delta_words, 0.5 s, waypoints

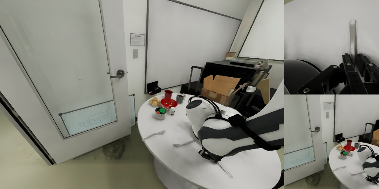R 390 516 271, 50 85 -20, -85 44 -28, 17. Camera 537, 1 47 88, 100 -1 0

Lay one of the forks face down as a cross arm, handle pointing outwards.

R right 10 down 2 away 2 tipaway 0 close 17
